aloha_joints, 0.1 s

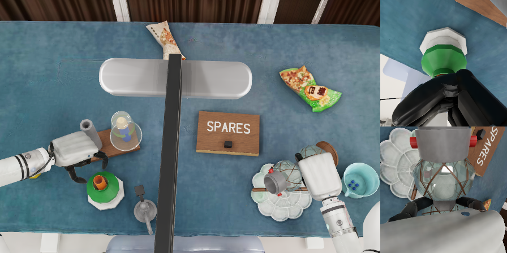R joints 39 -85 -31 -85 -61 108 -26, 385 -311 112, 44 19 -88, 81 33 48, 38, tips 1 98 122, -13 131 148, -18 70 92, -34 75 80, -51 77 69. L joints -61 -71 33 -64 101 72 -39, 369 235 116, -38 -32 -87, 64 -77 0, 51, tips 0 91 127, 16 135 147, 20 69 88, 37 74 78, 53 77 69. Camera 7 -18 1209, 42 0 -91, 0 -100 0
[-1.070, -1.239, 0.569, -1.123, 1.762, 1.255, -0.678, 0.49, 0.000, 0.091, 0.127, 0.016, 0.135, 0.147, 0.020, 0.069, 0.088, 0.037, 0.074, 0.078, 0.053, 0.077, 0.069, 0.688, -1.490, -0.549, -1.491, -1.061, 1.882, -0.457, 0.36, 0.001, 0.098, 0.122, -0.013, 0.131, 0.148, -0.018, 0.070, 0.092, -0.034, 0.075, 0.080, -0.051, 0.077, 0.069]

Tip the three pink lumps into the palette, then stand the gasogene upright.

[-1.070, -1.239, 0.569, -1.123, 1.762, 1.255, -0.678, 0.55, 0.000, 0.091, 0.126, 0.016, 0.135, 0.147, 0.020, 0.069, 0.088, 0.037, 0.074, 0.078, 0.053, 0.077, 0.069, 0.640, -1.520, -0.570, -1.350, -1.079, 1.896, -0.457, 0.21, 0.001, 0.097, 0.123, -0.013, 0.131, 0.148, -0.018, 0.070, 0.092, -0.034, 0.075, 0.080, -0.051, 0.077, 0.069]
